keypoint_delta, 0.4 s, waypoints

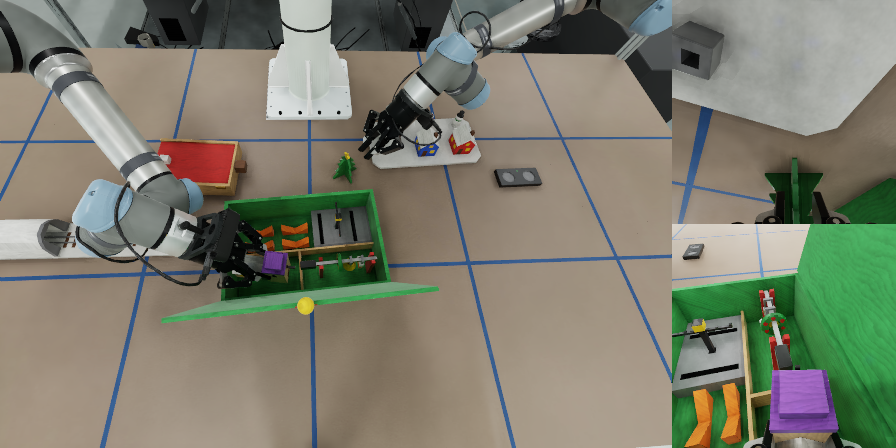R -116 616 180, 68 73 -7, -12 1 -99, 45. L 113 642 512, -57 76 -31, 48 0 -88, 26. Camera 707, 4 91 42, 100 -5 0

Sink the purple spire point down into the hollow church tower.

R502517501495499461504499540 L500500500498500504502500497
